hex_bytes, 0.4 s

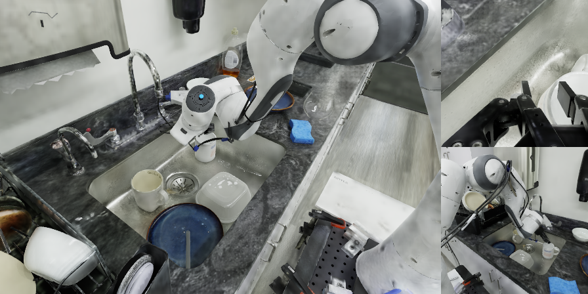R -66 565 727, -11 79 61, 99 2 15, 35. Camera 531, 4 65 76, 100 -6 0

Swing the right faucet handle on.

A9991C5B48F3579BFC9A1
